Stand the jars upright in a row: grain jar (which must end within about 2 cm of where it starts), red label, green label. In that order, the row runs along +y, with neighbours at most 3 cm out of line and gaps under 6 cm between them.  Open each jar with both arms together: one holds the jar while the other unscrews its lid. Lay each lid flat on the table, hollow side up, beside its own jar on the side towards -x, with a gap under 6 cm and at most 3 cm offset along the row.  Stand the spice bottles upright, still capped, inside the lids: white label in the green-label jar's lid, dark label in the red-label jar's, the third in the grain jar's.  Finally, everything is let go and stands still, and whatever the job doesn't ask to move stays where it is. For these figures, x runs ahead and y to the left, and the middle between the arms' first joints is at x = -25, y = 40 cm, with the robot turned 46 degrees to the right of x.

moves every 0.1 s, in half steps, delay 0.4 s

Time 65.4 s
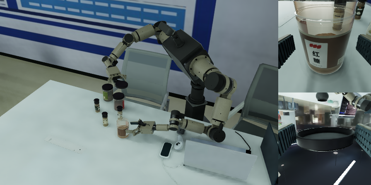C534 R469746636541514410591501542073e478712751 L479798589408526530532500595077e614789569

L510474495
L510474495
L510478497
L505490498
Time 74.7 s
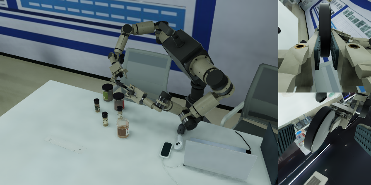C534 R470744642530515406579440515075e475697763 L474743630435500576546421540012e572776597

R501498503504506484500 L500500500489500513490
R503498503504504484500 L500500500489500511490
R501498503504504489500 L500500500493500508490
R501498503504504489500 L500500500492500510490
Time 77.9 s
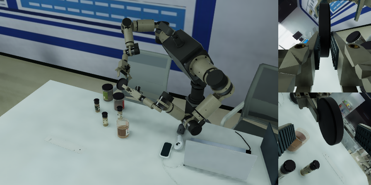C534 R472742644498516401428432491075e474689772 L474744630435500576553572545012e577779583

R500500500496514464500 L500500500477500528490
R502500501496512464500 L500500500478500526490
R500500500496512464500 L500500500476500525490
R500500500496512464500 L500500500475500527490
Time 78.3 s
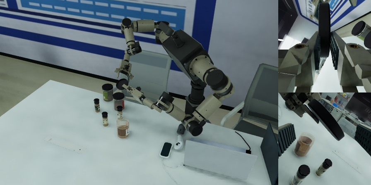C534 R471742644493516402411454499075e474689772 L474744630435500576535589530012e577779581

R500500500496512464500 L500498500477500528490
R501500498495512466500 L500498500477500528490
R501500498497506480500 L500500500488500515490
hold
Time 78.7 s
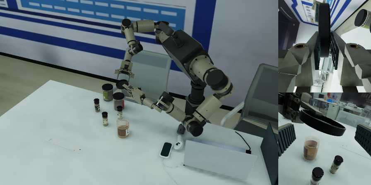C534 R471742644487516402402485511075e473691772 L474744630435500576512599510012e578779579

Re504492495
Re504492495
hold
R500500494
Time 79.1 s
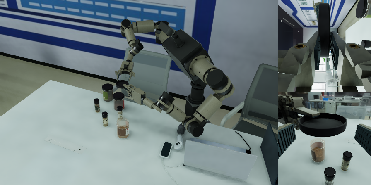C534 R472742644484516403401500516075e473692772 L474744630435500576500600500012e578779578

R500500489
R500498487
R500498487
R500500489
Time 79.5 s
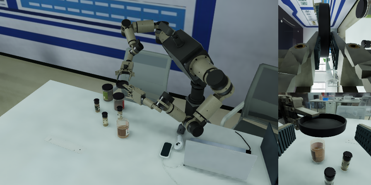C534 R471742644484516403401500516075e473691772 L474744630435500576500600500012e578779578

R501500492e511486483
R501500492e511484483
R501500492
R500498494
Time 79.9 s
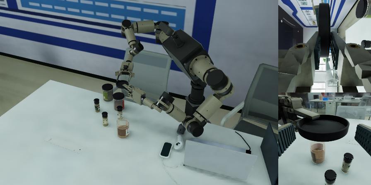C534 R471742641484516403401500516075e474691769 L474744630435500576500600500012e578779578

R500498494
R500498494
R500500496
R500500496
